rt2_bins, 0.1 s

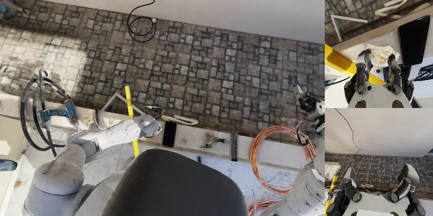R 559 -338 649, 93 28 -24, 29 -96 -2, 120. L 337 145 43, 18 -2 -98, -12 -99 0, 43. Camera 178 25 1214, 23 9 -97, 37 -93 0

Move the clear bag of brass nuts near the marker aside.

0 128 128 128 128 128 128 0 127 128 128 128 128 129 255
